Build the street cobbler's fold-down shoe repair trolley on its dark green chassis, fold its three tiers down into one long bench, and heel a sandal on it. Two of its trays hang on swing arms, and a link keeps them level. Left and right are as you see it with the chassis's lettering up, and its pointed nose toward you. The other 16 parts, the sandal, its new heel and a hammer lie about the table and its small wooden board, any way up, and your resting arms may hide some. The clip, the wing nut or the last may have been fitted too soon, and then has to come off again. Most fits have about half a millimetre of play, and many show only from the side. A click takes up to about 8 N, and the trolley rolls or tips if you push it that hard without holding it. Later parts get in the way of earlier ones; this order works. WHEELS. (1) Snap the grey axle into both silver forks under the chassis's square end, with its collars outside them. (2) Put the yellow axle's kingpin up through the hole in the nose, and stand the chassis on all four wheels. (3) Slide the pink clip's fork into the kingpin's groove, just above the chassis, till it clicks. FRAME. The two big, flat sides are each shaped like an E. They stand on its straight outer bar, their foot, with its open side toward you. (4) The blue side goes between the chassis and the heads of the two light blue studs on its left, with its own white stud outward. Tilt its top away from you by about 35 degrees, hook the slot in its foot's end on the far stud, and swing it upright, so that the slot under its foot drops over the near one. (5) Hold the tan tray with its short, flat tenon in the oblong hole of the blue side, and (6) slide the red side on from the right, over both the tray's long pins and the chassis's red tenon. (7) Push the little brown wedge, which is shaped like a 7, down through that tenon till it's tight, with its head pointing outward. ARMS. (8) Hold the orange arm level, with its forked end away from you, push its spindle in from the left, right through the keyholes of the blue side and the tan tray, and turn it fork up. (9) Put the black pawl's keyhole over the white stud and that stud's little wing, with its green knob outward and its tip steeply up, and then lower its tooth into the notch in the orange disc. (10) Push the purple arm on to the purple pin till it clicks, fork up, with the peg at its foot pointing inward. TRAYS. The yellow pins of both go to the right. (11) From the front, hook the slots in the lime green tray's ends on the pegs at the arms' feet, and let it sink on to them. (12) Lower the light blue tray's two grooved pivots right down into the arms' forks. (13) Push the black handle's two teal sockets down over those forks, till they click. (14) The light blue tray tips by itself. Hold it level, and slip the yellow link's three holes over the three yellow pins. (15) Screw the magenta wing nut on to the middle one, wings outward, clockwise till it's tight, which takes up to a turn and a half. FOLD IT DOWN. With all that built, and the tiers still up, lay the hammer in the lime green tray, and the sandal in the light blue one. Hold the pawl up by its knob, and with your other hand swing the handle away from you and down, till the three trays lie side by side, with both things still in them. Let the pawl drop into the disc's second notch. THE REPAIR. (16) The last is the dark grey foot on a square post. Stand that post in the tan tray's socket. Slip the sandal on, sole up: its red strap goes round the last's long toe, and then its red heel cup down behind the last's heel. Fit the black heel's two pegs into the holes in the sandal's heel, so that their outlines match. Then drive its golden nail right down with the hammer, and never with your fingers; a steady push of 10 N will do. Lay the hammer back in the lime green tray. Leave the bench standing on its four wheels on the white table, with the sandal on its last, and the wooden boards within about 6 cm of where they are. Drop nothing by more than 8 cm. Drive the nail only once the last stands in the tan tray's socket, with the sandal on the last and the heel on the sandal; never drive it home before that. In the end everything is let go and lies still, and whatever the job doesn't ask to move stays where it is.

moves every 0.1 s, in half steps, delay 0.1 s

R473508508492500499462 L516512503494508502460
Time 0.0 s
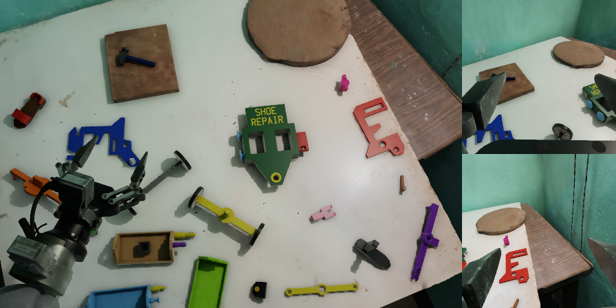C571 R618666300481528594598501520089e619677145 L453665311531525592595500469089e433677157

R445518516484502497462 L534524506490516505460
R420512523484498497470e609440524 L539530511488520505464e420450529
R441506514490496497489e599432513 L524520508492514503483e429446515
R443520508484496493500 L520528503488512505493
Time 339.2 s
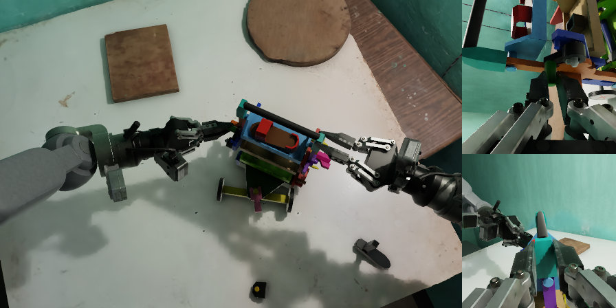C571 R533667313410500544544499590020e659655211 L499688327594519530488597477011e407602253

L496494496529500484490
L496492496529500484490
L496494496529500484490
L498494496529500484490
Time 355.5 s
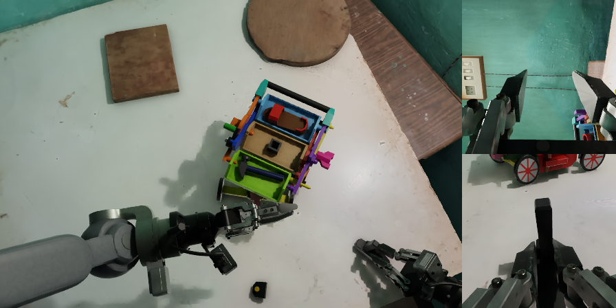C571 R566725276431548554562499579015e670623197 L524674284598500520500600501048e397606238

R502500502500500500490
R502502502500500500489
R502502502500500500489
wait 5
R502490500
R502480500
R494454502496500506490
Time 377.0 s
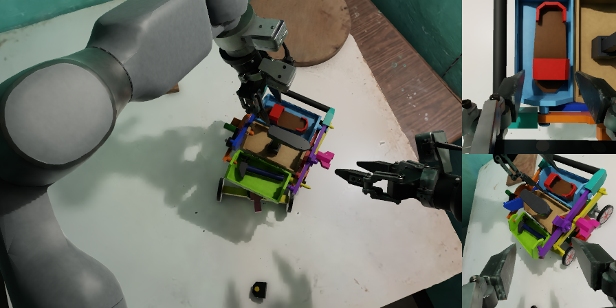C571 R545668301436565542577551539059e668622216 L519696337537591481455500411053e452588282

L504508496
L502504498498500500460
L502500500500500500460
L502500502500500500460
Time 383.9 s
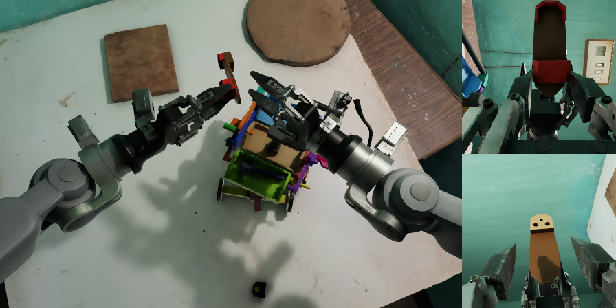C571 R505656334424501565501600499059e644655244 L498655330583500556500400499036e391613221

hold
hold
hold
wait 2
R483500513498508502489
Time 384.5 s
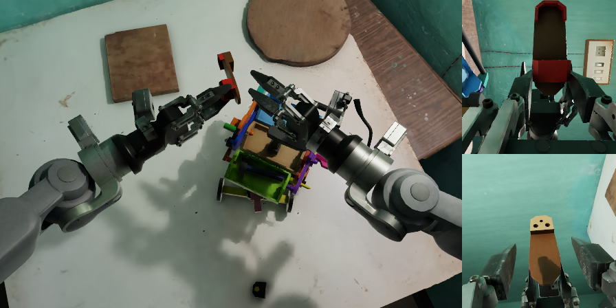C571 R505656334424501566501600499059e643656244 L498655330583500556500400499036e391613221

R470500524496516504489
R463498519496516504491
R473502510498510502500e459536511
R479502509e470530502
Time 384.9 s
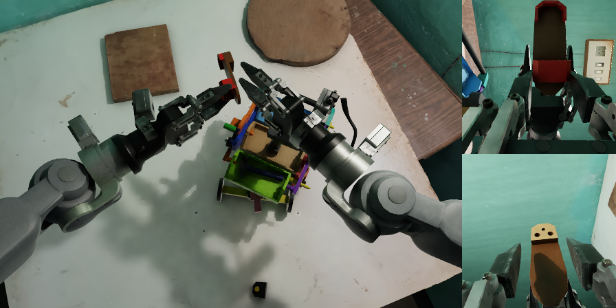C571 R500655338431501573499600498049e636661248 L498655330583500556500400499036e391613221

R487502515
R489500515
R489500513
R491498511500502502500
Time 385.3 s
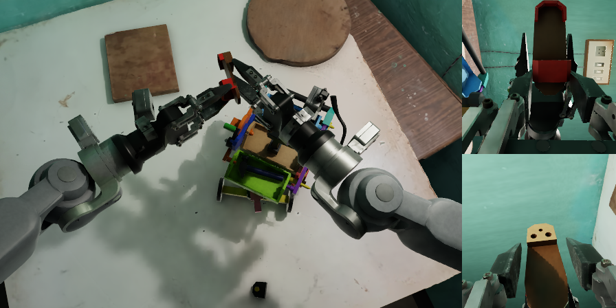C571 R497656340432501573498600497049e632664249 L498655330583500556500400499036e391613221

R491498509
R491496511
R493498510
R498496506500500500460
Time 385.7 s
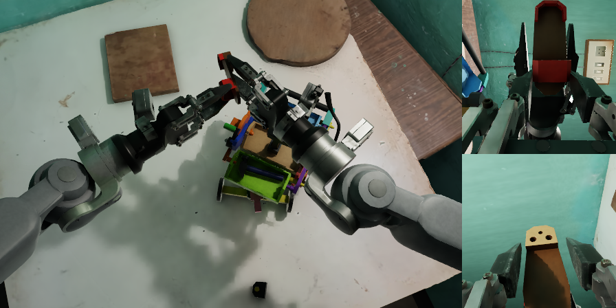C571 R495656342432501574498600496049e630665250 L498655330583500556500400499036e391613221

R500498502500500500460
R500498502500500500462e496508496
R502498502500500500469e496508496
R502498502500500500469
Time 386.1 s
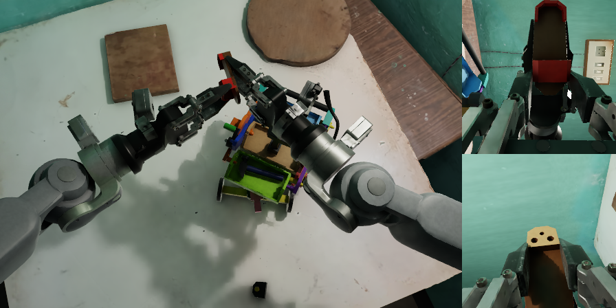C571 R495656342432501574498600497032e629666250 L497655330583500556500400499036e391613221

R502498502500500500469
hold
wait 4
L500500498498500500517
L500500498498500500517
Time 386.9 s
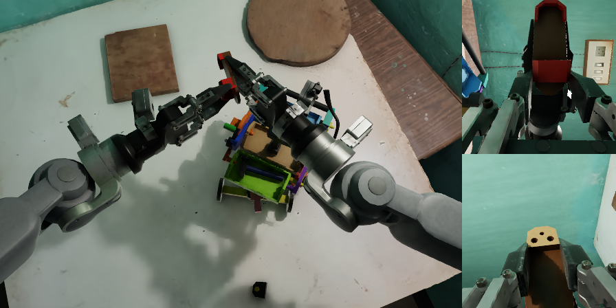C571 R495656343432501573498600496032e629666250 L497655330583500556500400499036e391613220

L500500500500500500515
R498502498 L500498500500500500506
R498502498
R498502498
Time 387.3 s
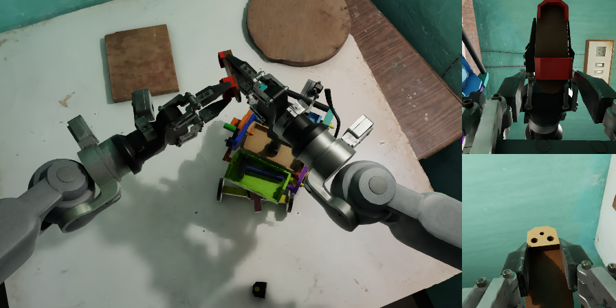C571 R495655343432501574498600496032e629666250 L497655330583500556500400500051e391613220

hold
hold
L488500493
L477500484
L467502480
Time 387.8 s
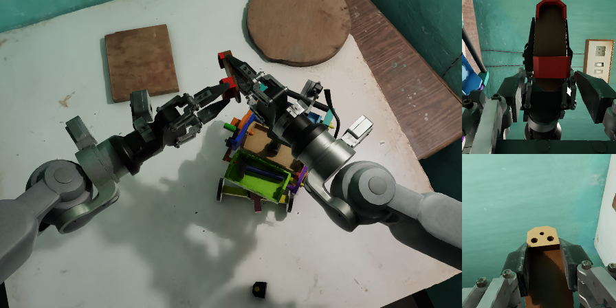C571 R495656343432501574498600496032e629666250 L496655329583500556500400500052e391614218

L469500480
L475500484
L481500487
L485500489
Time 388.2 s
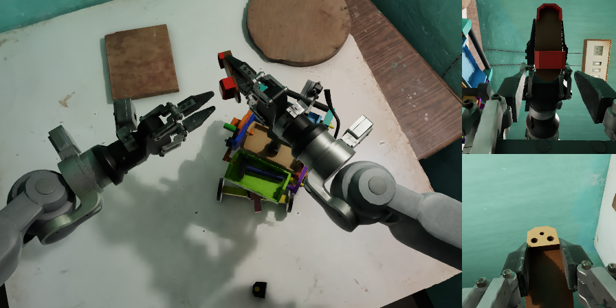C571 R495656343432501574498600496032e629666250 L490655325583500557500400500052e390615211

L487500491
L489500491
L489500491
L489500491
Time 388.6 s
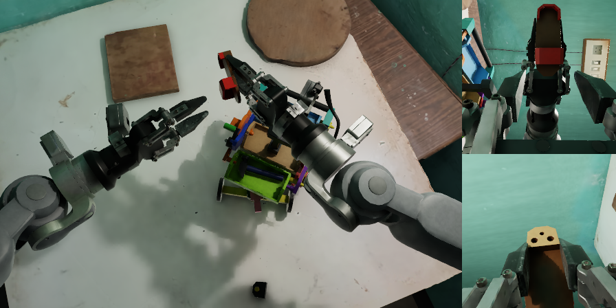C571 R495656343432501574498600496032e629666250 L487655323582500557500400500052e389616208

L490500493
L494500498
hold
hold
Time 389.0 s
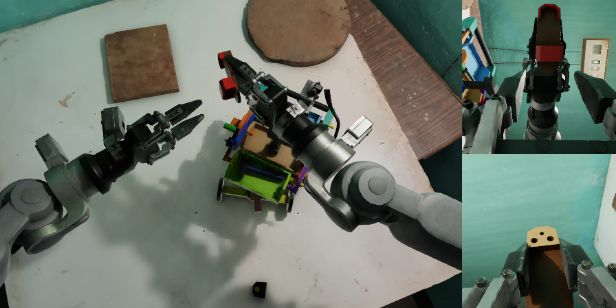C571 R495656343432501574498600496032e630665250 L486655322583500556500400500052e389616205

hold
R509502491511496489490 L503506488509502513509
R517504483520490477490 L508514476516504525509
R525504482522486473490 L512512471518506527506
R527502484522486473490 L514510469520506525500
R527500484524488474490 L512512471520504527500
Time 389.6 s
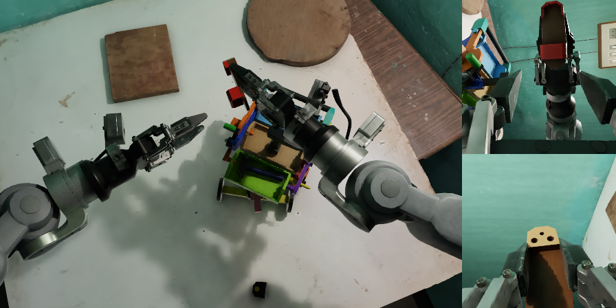C571 R497656340428502569510599508032e635661249 L487658318584507554515401491059e389617202

R523498482524488474490 L512514469518504527500
R523498482522486473490 L514510469518506525500
R525496482522486473490e533470484 L512512469518506527500
R527494484524488476490e529472482 L512512469518506527500
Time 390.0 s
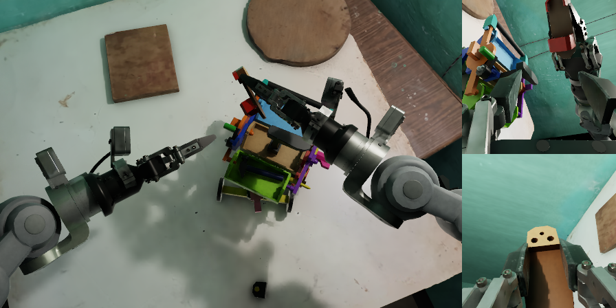C571 R503657335421506561529591528032e643652247 L489663311583519553536410475059e390619194

R525494486522488475490 L514510469518506527500
R525496484522486473490 L514510469518506527500
R525494484524486474490 L514510469520506525500e504492472
R527496484524488476490 L514512469520504525500e504490474
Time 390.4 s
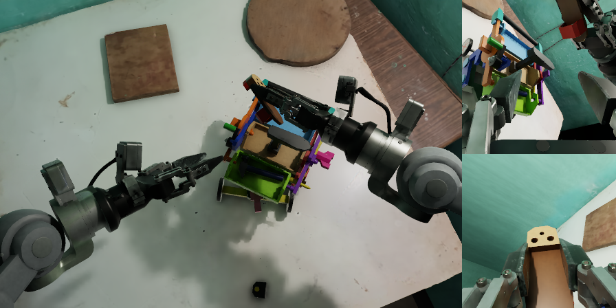C571 R507656331417511555541579546032e649645244 L491666305580529553553424462059e391620187

R525498484522488475490 L514518465516506527500
R525502482522486473490 L512506477509504517500
R525500482522486473490 L509498491
R525504484522488475490e517482483 L502500498
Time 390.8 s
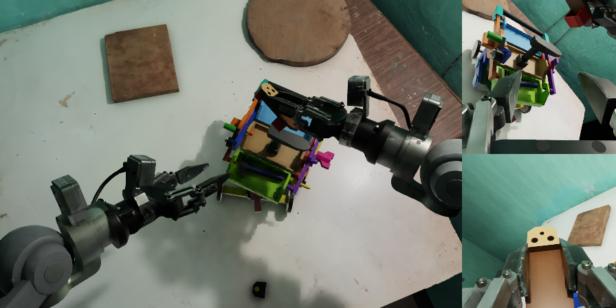C571 R512657328415518549549561562032e653639242 L493668300577535554562437453059e391619183

R525506484524488476490e515486483
R525508484522488475490
R525512484522488473490
R523522482524486474490
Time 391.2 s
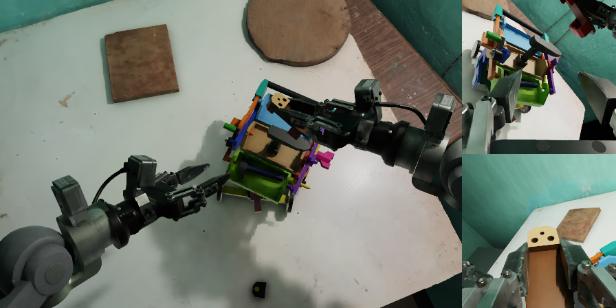C571 R517659324415527544552540576032e657635238 L493668300577535554562437453059e391619183

R523534482522486475490
R523546484518490477490
R521546487515492481490
R515542487513492485490
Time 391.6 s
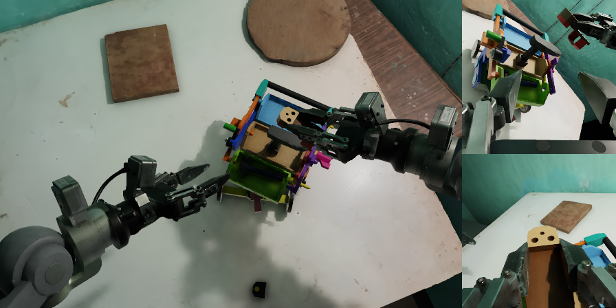C571 R521667320416535542550518585032e659632236 L493668300577535554562437454059e391619183

R508524495507496490490e503508492
R508518495505496492490e500510494
R508516495507496492490
R508520497507498492490
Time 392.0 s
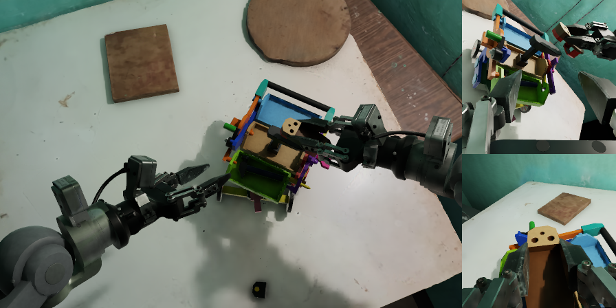C571 R523672319417539540547509588032e659633235 L493668300577535554562437454059e391619183

R506518496504498494490
R504516494504496496490
R506514496504496494490
R508516499504498494490
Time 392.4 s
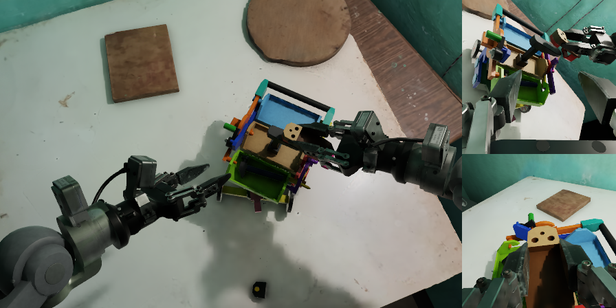C571 R524675318418540540545503589032e659633234 L493668300577535554562437454059e391619183

R508516499504498494490
R506510498
R502504500
hold
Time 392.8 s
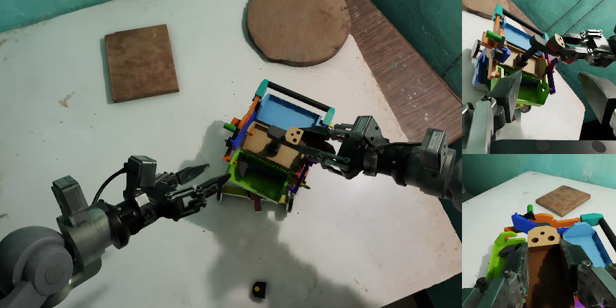C571 R525677317418542539543500590032e660633234 L493668300577535554562437454059e391619183

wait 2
R498500504502502506490
R493500508503502512490
R493508508503500514490
R492510505503500514490
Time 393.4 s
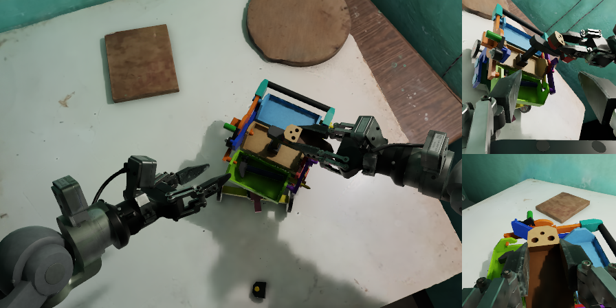C571 R524677318416536541544500590032e659634234 L493668300577535554562437454059e391619183

R490510505502500506490
R486508505
R483500509
R485498511
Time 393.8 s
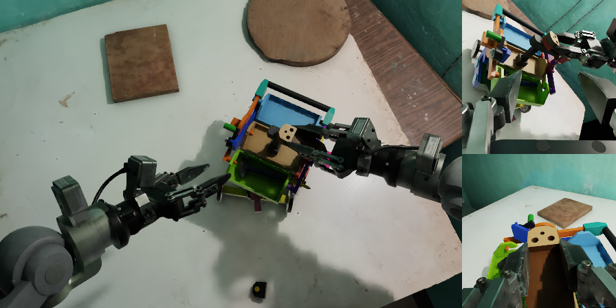C571 R522678319415532541544501590032e658636235 L493668300577535554562437454059e391619183

R487496511
R487496509
R489496507
R489496509
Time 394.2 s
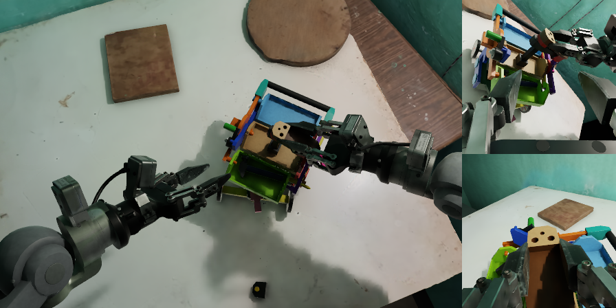C571 R519678320415532541543501590032e657637237 L493668300577535554562437454059e391619183

R489496511
R489496509
R496496506
R500496504
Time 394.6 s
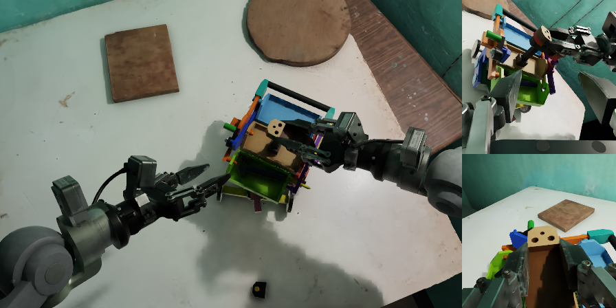C571 R517678321415532541543501590032e655638239 L493668300577535554562437454059e391619183

R502496504
R502496504
R502496504
hold
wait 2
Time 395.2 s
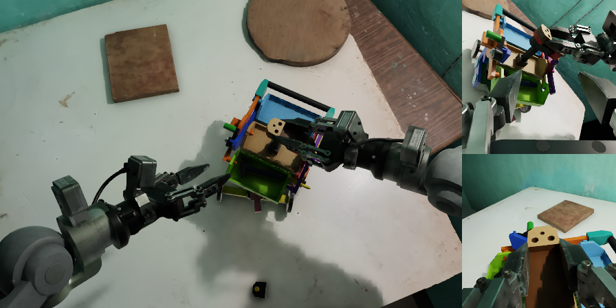C571 R517678321415532541544501590032e655638239 L493668300577535554562437454059e391619183

hold
R500502500
R498504500498502498490
R498506502
R494504498498498498490
R496504498496498496490
R498506498496500494490
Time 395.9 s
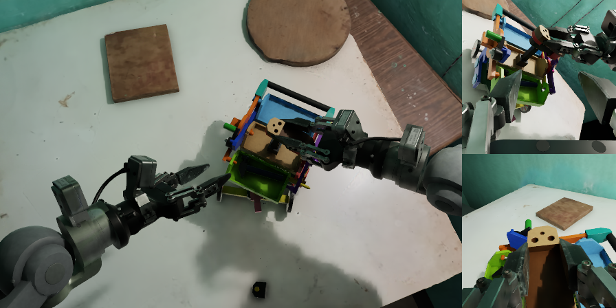C571 R517679322416535541544502590032e655638240 L493668300577535554562437454059e391619183

R498506498498500494490
R498506496496500494490
R498504496
R496502496
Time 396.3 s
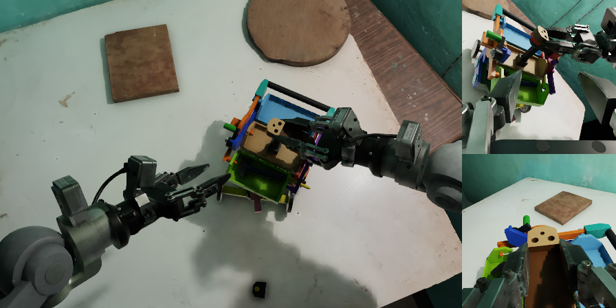C571 R517679322417539541545502589032e655637241 L493668300577535554562437454059e391619183

R496502496
R496502496
R498502498
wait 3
R502502498
R504502498
R504502496498498500490
R506502498
R506502502
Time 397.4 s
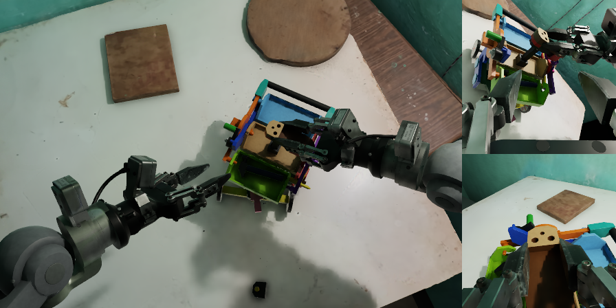C571 R517680321417539539544502590032e655637241 L493668300577535554562437454059e391619183

R506502502
R504502502
R504502502
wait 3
R502500502500500500517
R502500502500500500517
R502500502500500500515
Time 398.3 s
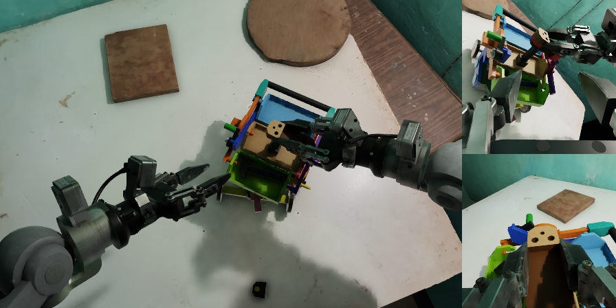C571 R517680321417540539544503590038e655637241 L493668300577535554562437454059e391619183

R498498498500498500505
R496496498
R498496502
hold
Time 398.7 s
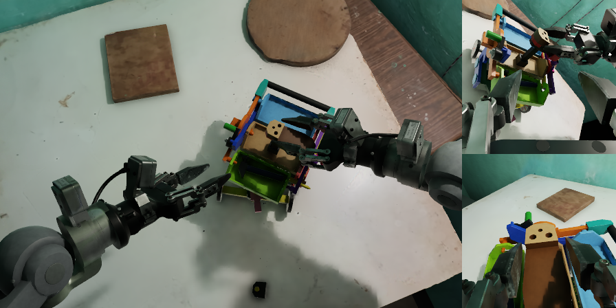C571 R518680321417540539543503590047e655637241 L493668300577535554562437454059e391619183

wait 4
R512494495 L505516482506512506500
R523488490 L510534467511524515500
R543478481 L509544461509528519500
R556472472 L509542463509528519500
R539480483 L506524478505516510500
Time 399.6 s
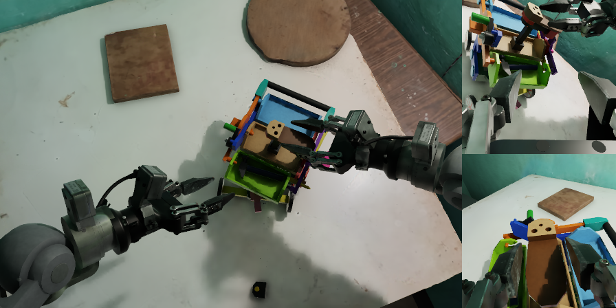C571 R523677318417540538543503590047e658634236 L495675293581540543559447439059e391618185

R539482483 L505522480503514508500
R552480472 L508530470507520513500
R554482480e524488444 L506526476505516510500
R552482479e522488443 L506526474505516510500
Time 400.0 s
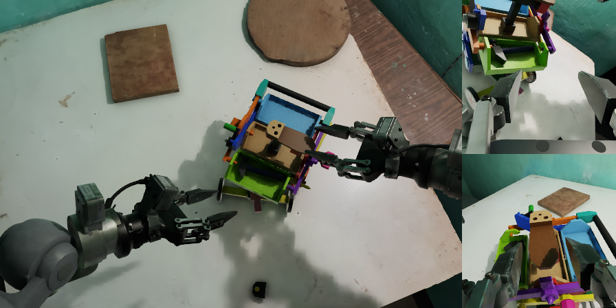C571 R533674314417540538543503590047e664629226 L497680288582545535555455429059e390618188

R556482472 L508532470509522515500
R552486477 L508526474505518510500
R525494488 L508528472505520512500
R504500494 L508538464509526517500
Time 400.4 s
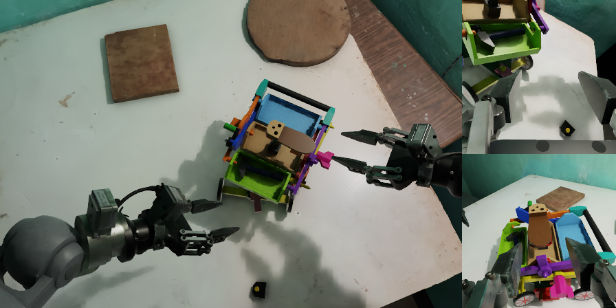C571 R542671311417540539543502590047e667626216 L498685282582551526548464420059e390617191

R498500496 L511540461511528519500
L511540459511528519500
L515538455509530517500
L515538457509530517500
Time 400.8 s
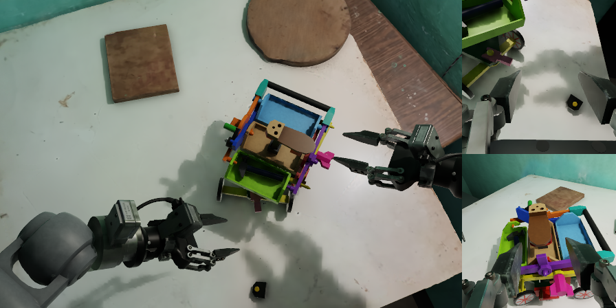C571 R543670310417540539543502590047e667626216 L499694275578561514535477409059e389617197

L513538457511528517500
L515538455511528517500
L515538453509530519500
L515538453509530519500
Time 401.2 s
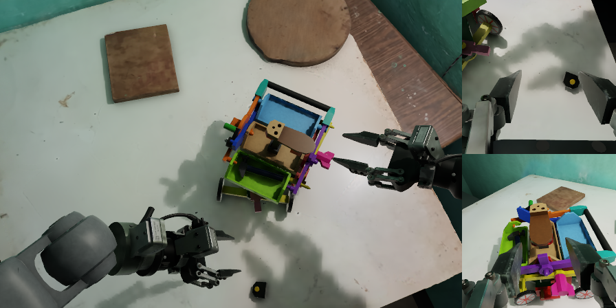C571 R543670310417540539543503590047e667626215 L501701268572569506520487403059e389616202

L510522471505518510500
L510520473503514508500
L506524474505518510500
L510522469505518510500
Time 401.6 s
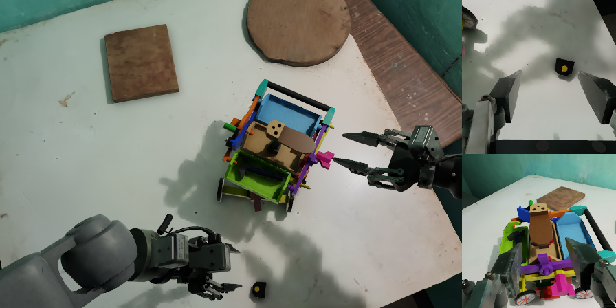C571 R543670310417540539543503590047e667626215 L503708261564576498504495400059e390616209

L505514482502510506500
L505510482502508504500
L503514486504510506500
L505512482502510506500
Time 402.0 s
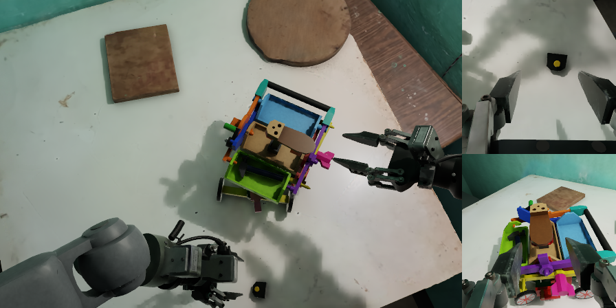C571 R543670310417540539543503590047e667626215 L503711258560580495495498400059e390616214

L505510484502508504500e501510510
L503512486502508504500e501512508
L505510484502508504500
L505510488504506504500
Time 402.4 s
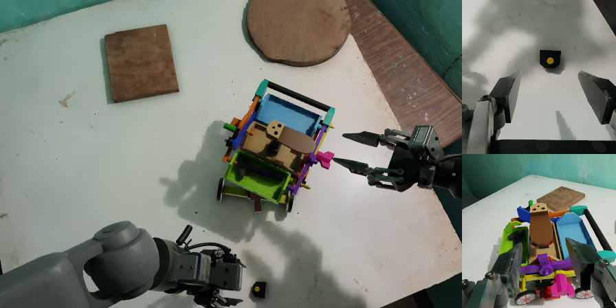C571 R543670310417540539543503590047e667626215 L504714255557582493489499401059e390617216

L505504490
L503502492
hold
hold
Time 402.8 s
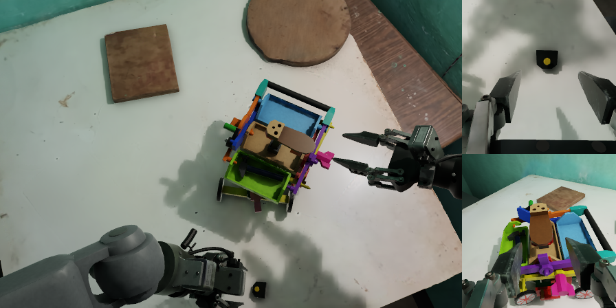C571 R543670310417540539543503590047e667626215 L504715254556583493487501401059e391618217

hold
L514522497498500500488
L526540496498500500488
L522540494498500500491
L516534495
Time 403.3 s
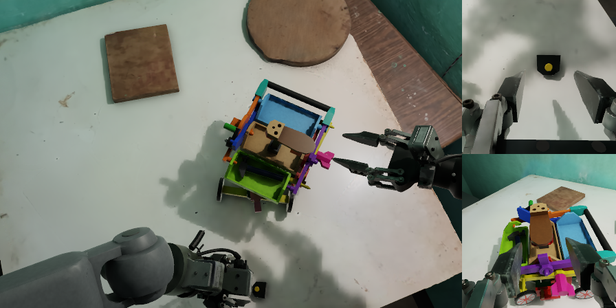C571 R543670310417540539543503590047e667626215 L508719254556583493487501401050e392619223

L516530497
L514526495
L508516497
L506512498
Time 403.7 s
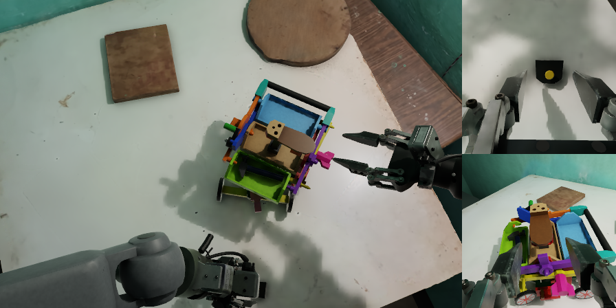C571 R543670310417540539543503590047e667626215 L511725253556583493487501401049e394621229

L508514501
L508514499
L504512496
L504512498
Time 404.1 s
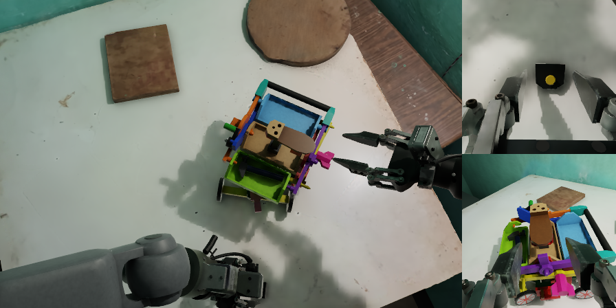C571 R543670310417540539543503590047e667626215 L513727253556583493487501401049e395623232

L506514498
L504508498
L500504498498500500460
L500502500498500500460
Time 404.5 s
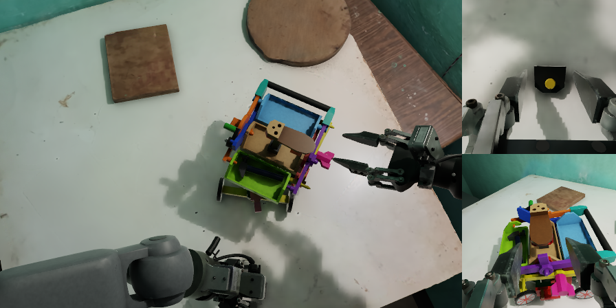C571 R543670310417540539543503590047e667626215 L514729253556583493487500401044e396624234

L500502500498500500462
L500500500500500500470
L500500500500500500470
L500500500500500500470
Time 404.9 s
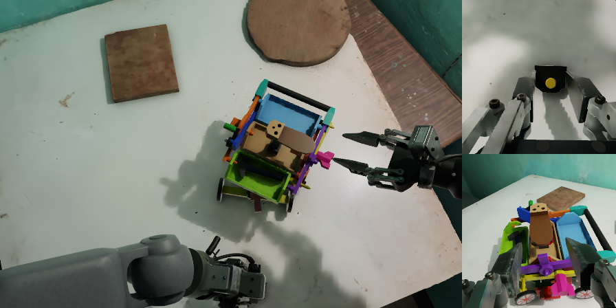C571 R543670310417540539543503590047e667626215 L514729253556583493487500401031e396624234

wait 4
L500490500
L500480500
L501450516500502500490
L502428530502504502490
L506416565506506506490
